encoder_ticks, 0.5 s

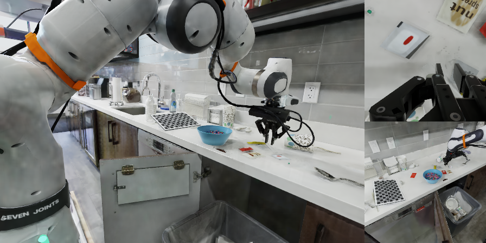R joints -25 49 22 -74 -12 133 -10, 794 -108 53, 22 8 -97, -8 99 7, 22. Camera 14 -430 290, 63 74 -21, 77 -64 3
1763,2602,2301,1207,1914,3562,1936,22

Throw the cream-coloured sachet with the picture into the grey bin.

1838,2559,2215,1177,1895,3507,2175,22
